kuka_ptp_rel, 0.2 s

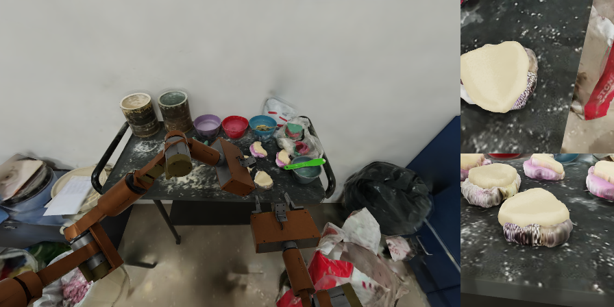R joints 115 -109 -102 -111 -46 34 29, 610 -116 59, 97 11 -21, 11 -99 1, 84. L joints 10 93 -51 -90 -41 78 3, 664 -68 98, 18 -69 -70, -97 -26 1, 84. Base. Camera 294 -2 593, 69 2 -73, 1 -100 -2

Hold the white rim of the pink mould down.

SET_base({forward 9.7, left 0.3, turn_left 0.00})
